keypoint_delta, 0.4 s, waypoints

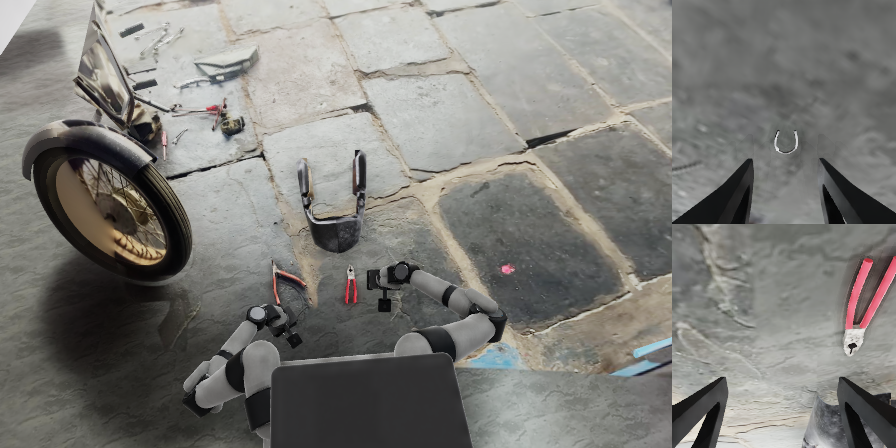R 152 1295 587, 1 95 30, -100 1 3, 69. L -209 1420 459, 0 100 0, -81 0 -59, 40. Camera 1461, -1 84 54, 100 1 0

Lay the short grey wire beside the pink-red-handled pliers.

R500500500504500500495500500 L499516499504500498501500502
